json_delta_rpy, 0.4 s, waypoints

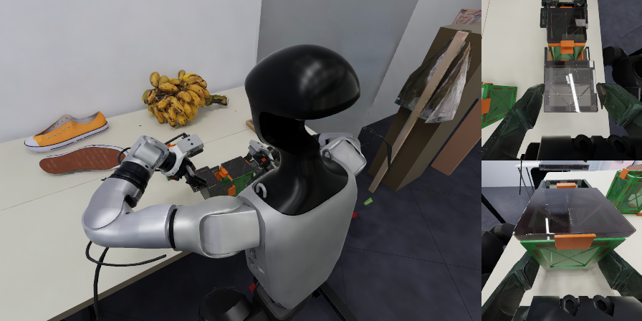R 262 -77 37, 6 91 -42, 100 -7 0, 73. L 267 67 112, -5 -63 -78, -100 6 2, 74. Camera -175 232 572, 62 -43 -66, -57 -83 0

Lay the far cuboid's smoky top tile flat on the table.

{"right": {"position": {"x": -1.0, "y": -1.6, "z": -2.2}, "rotation": {"roll": -0.7, "pitch": 0.8, "yaw": -0.2}, "grip": 0.73}, "left": {"position": {"x": 2.2, "y": -0.5, "z": 4.5}, "rotation": {"roll": -0.9, "pitch": -0.7, "yaw": 0.1}, "grip": 0.76}}
